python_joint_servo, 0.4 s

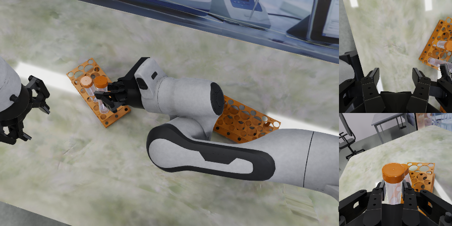R joints 140 -80 -113 -128 -51 176 -72, 456 227 148, 0 90 -44, 94 -15 -31, 27. L joints 18 -46 -4 -163 -3 117 -110, 292 292 275, 0 0 -100, 99 -16 0, 58. Camera 172 -50 872, 36 12 -93, 31 -95 0
right.servo_j([2.444, -1.404, -1.967, -2.232, -0.887, 3.076, -1.259])
right.gripper.move(0.027)
left.servo_j([0.316, -0.795, -0.074, -2.838, -0.060, 2.044, -1.913])
left.gripper.move(0.058)

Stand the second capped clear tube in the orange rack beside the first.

right.servo_j([2.451, -1.432, -1.972, -2.207, -0.883, 3.065, -1.283])
right.gripper.move(0.000)
